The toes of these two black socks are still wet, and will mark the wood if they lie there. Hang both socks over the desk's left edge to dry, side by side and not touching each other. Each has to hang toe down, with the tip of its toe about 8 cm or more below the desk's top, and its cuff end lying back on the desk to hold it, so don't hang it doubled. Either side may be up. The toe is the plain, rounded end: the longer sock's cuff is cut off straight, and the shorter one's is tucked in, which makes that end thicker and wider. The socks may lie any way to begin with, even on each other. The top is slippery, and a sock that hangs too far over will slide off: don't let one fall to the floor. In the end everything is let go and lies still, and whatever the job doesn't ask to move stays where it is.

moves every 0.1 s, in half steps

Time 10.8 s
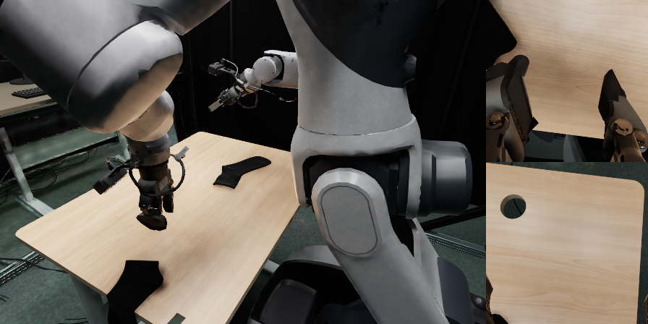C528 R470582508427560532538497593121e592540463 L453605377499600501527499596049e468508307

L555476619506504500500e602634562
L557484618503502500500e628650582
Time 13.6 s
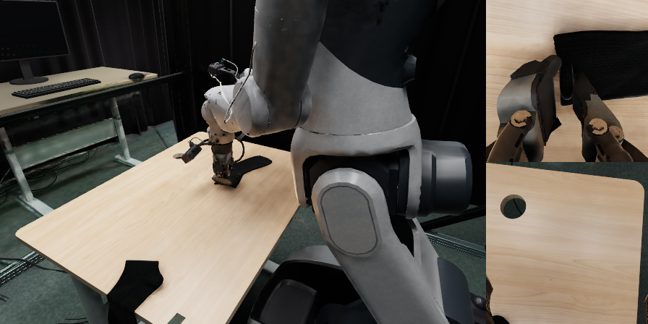C528 R470582508427560532538497593121e592540463 L484623441501600506531494595008e509536367

L501502498500500500492
L494456492
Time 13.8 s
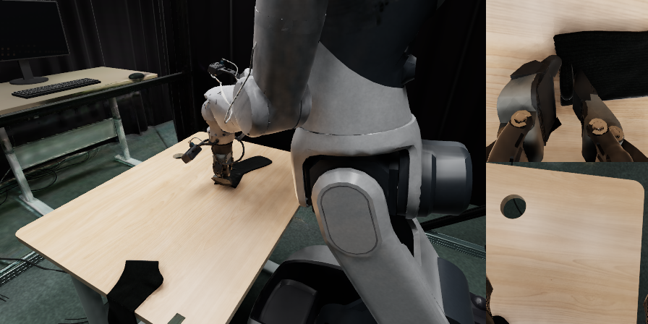C528 R470582508427560532538497593121e592540463 L484622440502600506531494595008e508536366

L488410487
L484434497
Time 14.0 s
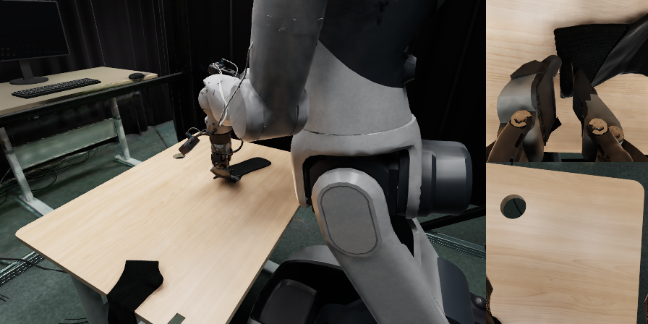C528 R470582508427560532538497593121e592540463 L483613439502600506531494595008e507537362

L492478503e504502495
Le510500504
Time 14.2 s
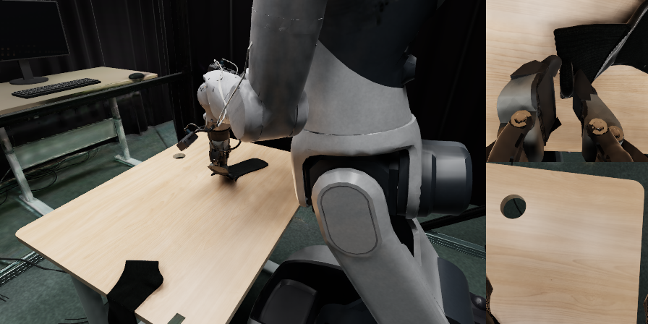C528 R470582508427560532538497593121e592540463 L481612439500600506532494595008e507537362

L504500501
hold
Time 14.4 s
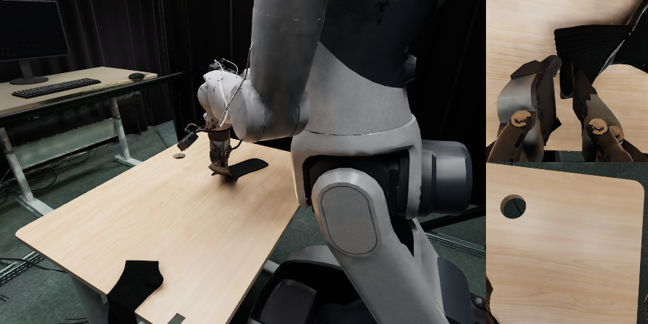C528 R470582508427560532538497593121e592540463 L482612439501600506531494595008e507537362

hold
hold
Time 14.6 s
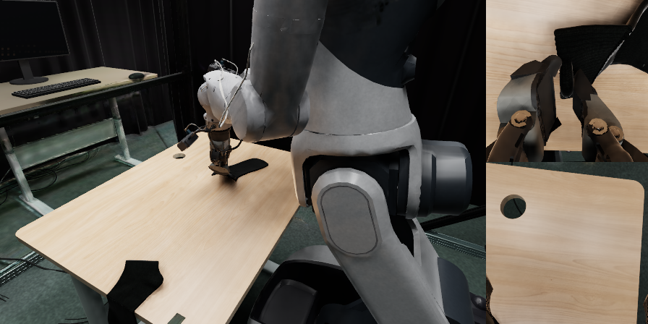C528 R470582508427560532538497593121e592540463 L482612439501600506531494595008e507537362

L477466490
L450432481
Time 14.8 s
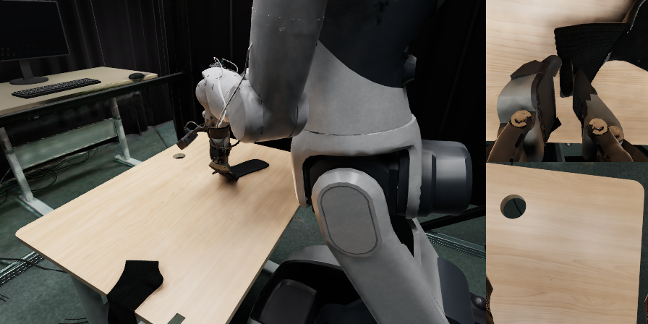C528 R470582508427560532538497593121e592540463 L482610439503600506531494595008e507537361

L421410469500518506493
L416402459500538506493
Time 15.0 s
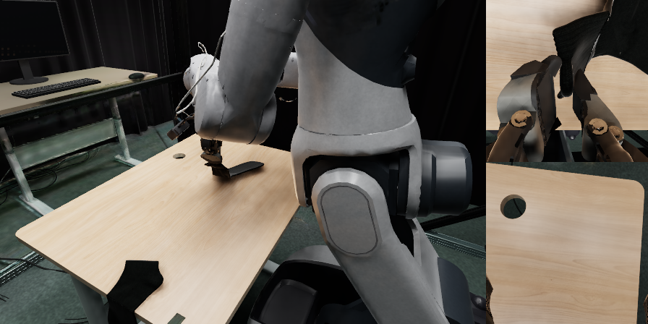C528 R470582508427560532538497593121e592540463 L477601437505600508534491594008e493536356

L403400437496552510493e289392431
L403398435496556510493
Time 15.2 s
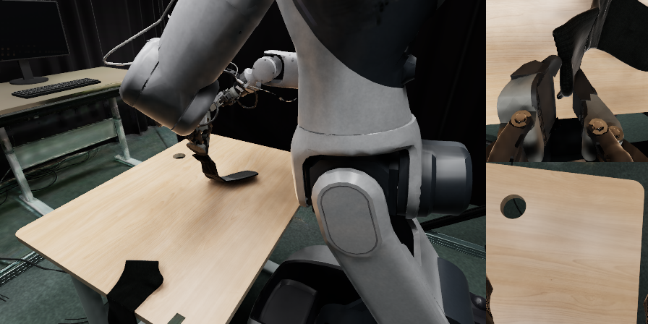C528 R470582508427560532538497593121e592540463 L467589429505600506555493583008e468523347

L416408435498558509493
L426414436500558506493
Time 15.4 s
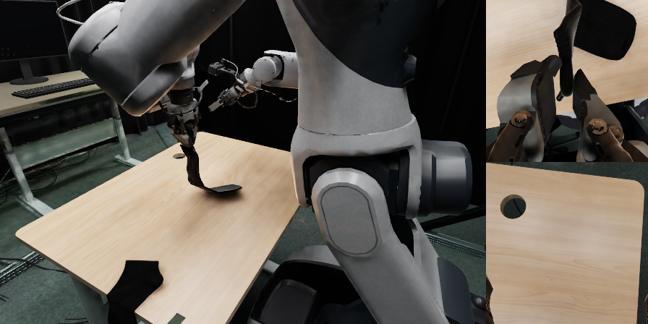C528 R470582508427560532538497593121e592540463 L461582425504600505568494573008e460516343

L432422435499558504493
L433428434499556504493e449410446
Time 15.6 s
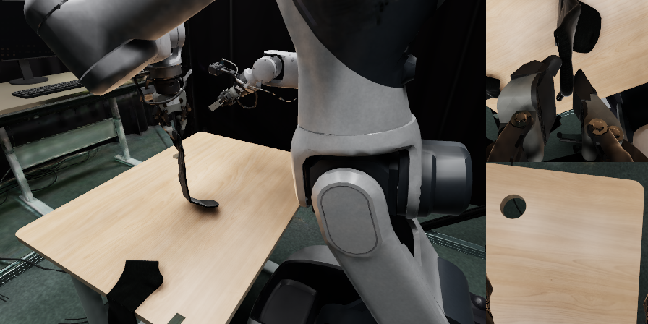C528 R470582508427560532538497593121e592540463 L454572416505600504586494551008e453505336

L436434434499556504493
L434440432500556506493
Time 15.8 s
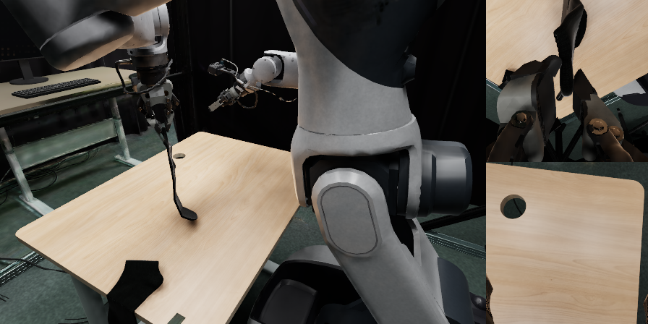C528 R470582508427560532538497593121e592540463 L448566410505600503595495531008e450498331

L437446432499556504493
L437452429499554504493e490432444
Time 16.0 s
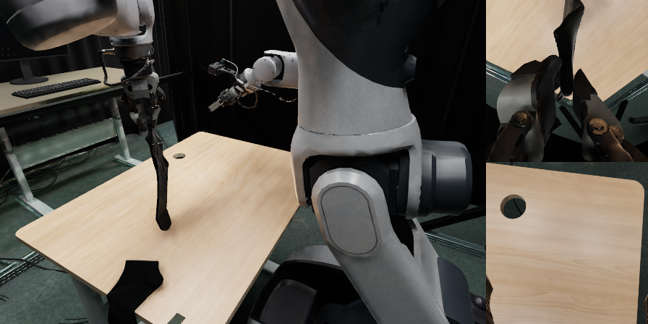C528 R470582508427560532538497593121e592540463 L443562405505600502599495516008e449493326

L437458429500554503493
L437464427500554503493
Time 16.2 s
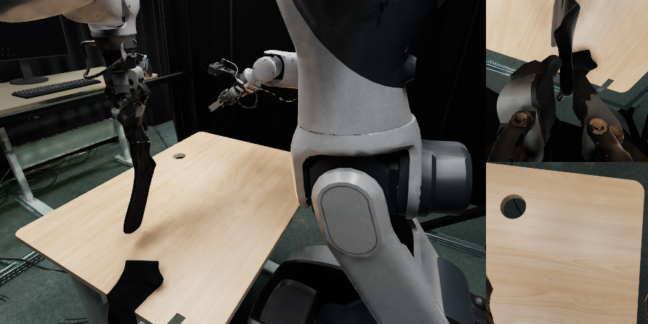C528 R470582508427560532538497593121e592540463 L437557397504600501600496494008e449487321

L435472425500554503493
L434478424500554503493e511452454
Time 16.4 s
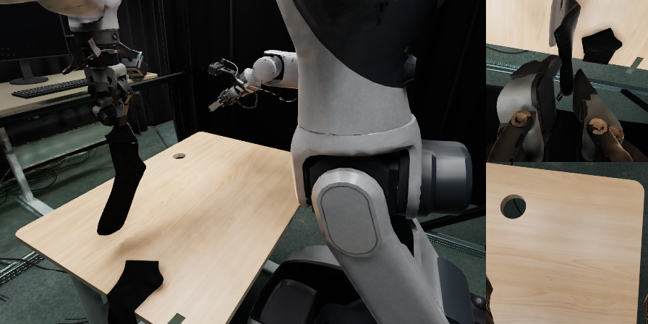C528 R470582508427560532538497593121e592540463 L430554388504600501594497467008e450483315

L435484422500554503493e512452455
L434488417497554503493
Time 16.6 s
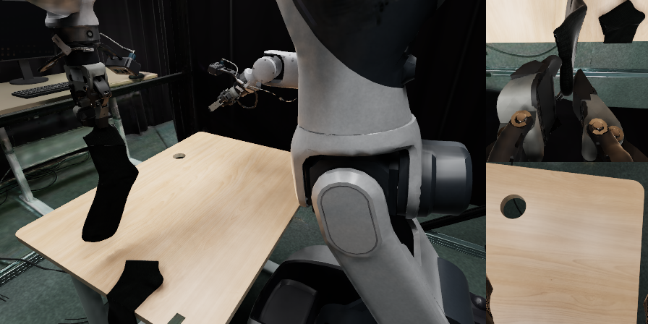C528 R470582508427560532538497593121e592540463 L425553383504600501588497452008e451479311

L427490397496548505493
L458498445499528502493e492318530
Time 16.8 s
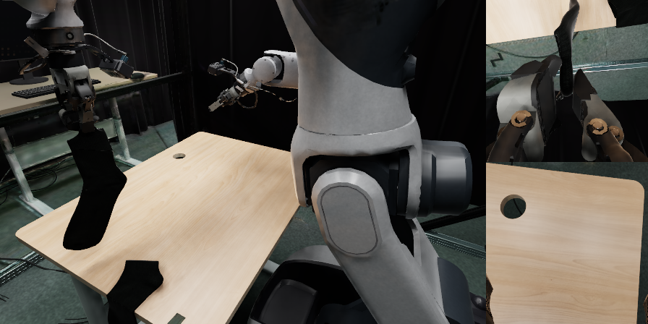C528 R470582508427560532538497593121e592540463 L421554378504600501579498438008e451469310

L446494422497544503493e500308545
L419494380496560505493e512340532
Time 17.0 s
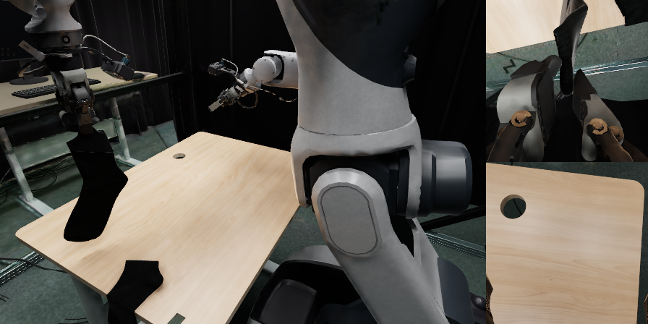C528 R470582508427560532538497593121e592540463 L418555377502600503572500431008e450459313

L405496347493574505493e521380513
L407510324492584501493e519414506
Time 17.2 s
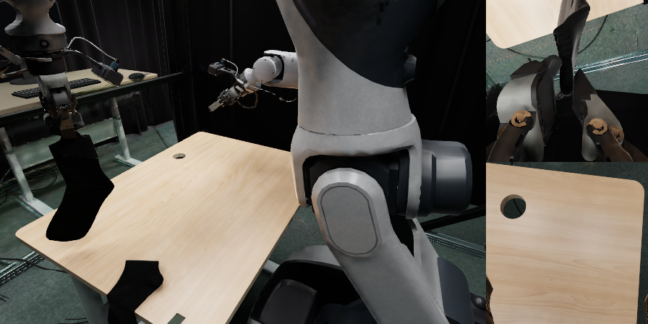C528 R470582508427560532538497593121e592540463 L411555373499600506562505422008e450452314

L412524305487594497493e513440509
L432566309484602494493e496478520
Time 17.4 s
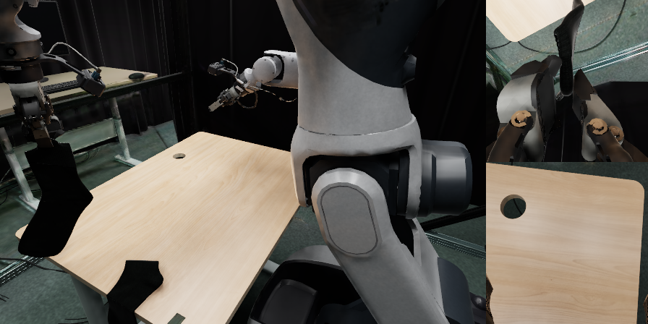C528 R470582508427560532538497593121e592540463 L403558365496600508546509412008e451449315

L453604322480606493493e482514532
L486638369477596490493
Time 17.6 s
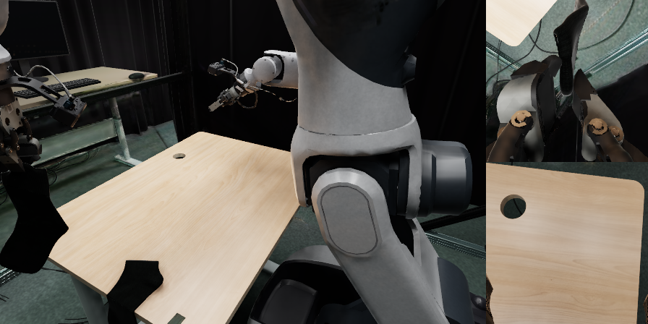C528 R470582508427560532538497593121e592540463 L398567353497600505514505401008e449451318

L511652433481576491493e461578564
L520640507492542493493
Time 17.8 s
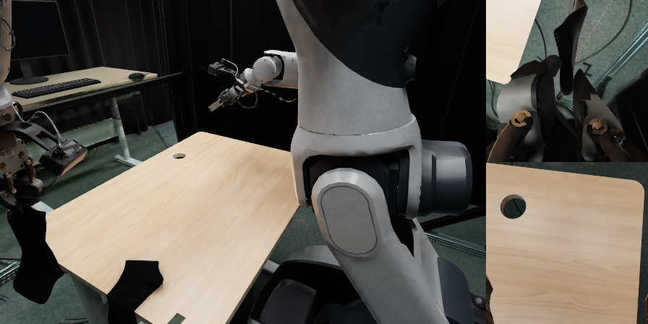C528 R470582508427560532538497593121e592540463 L399582348501600500491500400008e445459325

L518624547498520499493
L520616565498510499493
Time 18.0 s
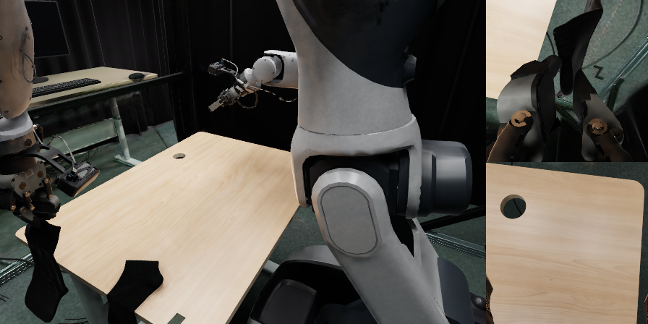C528 R470582508427560532538497593121e592540463 L400594354501600499486499401008e443468332

L527612573
L527600585
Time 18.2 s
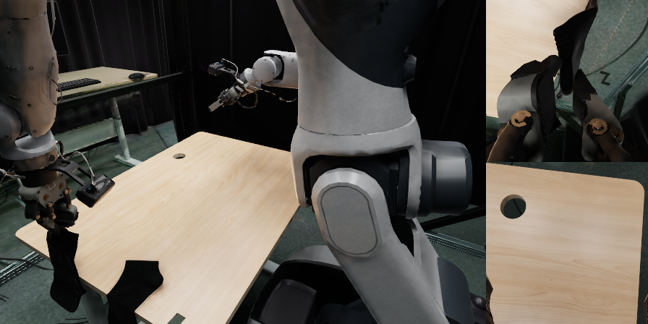C528 R470582508427560532538497593121e592540463 L402604362501600499485499401008e443477340

L532590591
L533574590
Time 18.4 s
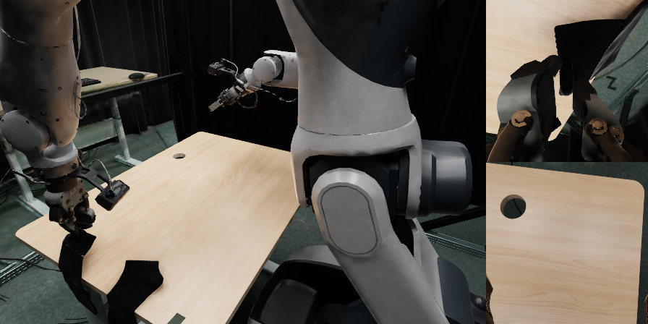C528 R470582508427560532538497593121e592540463 L405613371501600499485499401008e444485347

L535562588
L530546579
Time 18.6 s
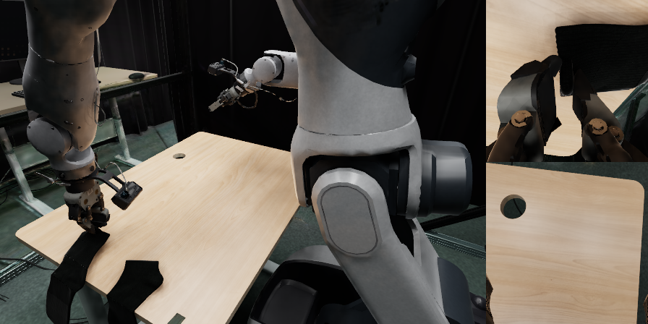C528 R470582508427560532538497593121e592540463 L408618379501600499484499401008e446491353

L528534572e523546538
L522524557e519534527
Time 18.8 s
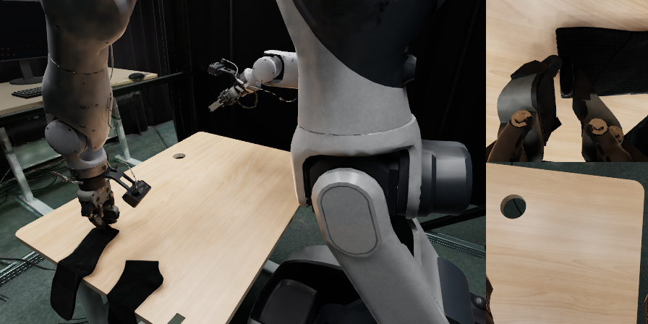C528 R470582508427560532538497593121e592540463 L410621386501600498484499401008e448495357

L522520551
L513510527
